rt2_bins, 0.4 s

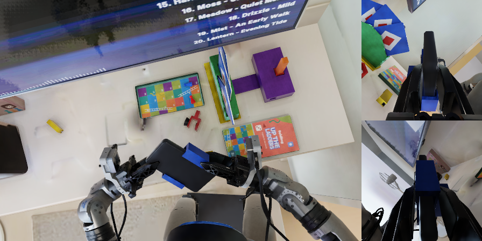R 200 24 130, 27 92 28, 68 3 -74, 25. L 195 135 131, 45 -82 37, -67 -4 74, 15. Camera 156 -6 850, 18 12 -98, 3 -99 -12

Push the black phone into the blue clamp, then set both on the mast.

0 128 128 128 128 128 128 255 127 126 127 128 128 128 255
